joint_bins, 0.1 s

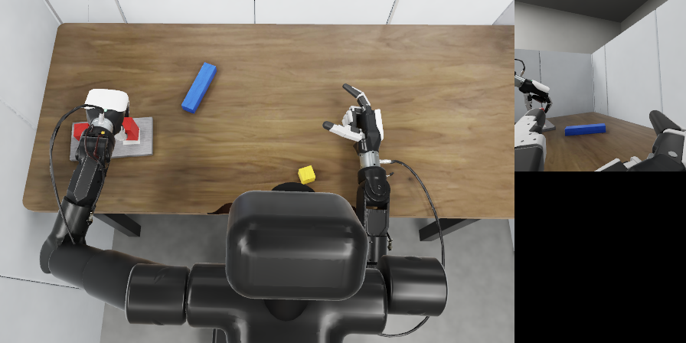R joints 1 -4 -1 -13 14 14 3, 447 -169 128, 48 80 37, 87 -49 -6, 105, tips -4 73 186, -4 199 180, -14 122 115, -33 124 111, -52 127 109. L joints -7 44 -6 -17 53 17 -57, 436 375 80, 1 0 -100, 100 -5 1, 35, tips 9 115 181, 8 169 177, 17 124 114, 36 124 110, 55 127 108. Camera -38 35 1065, 32 0 -95, -3 -100 -2

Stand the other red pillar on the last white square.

128 128 128 128 128 128 128 255 128 128 128 128 128 128 128 128 128 128 128 128 128 128 128 128 128 129 130 128 126 129 29 128 128 128 128 128 128 128 128 128 128 128 128 128 128 128
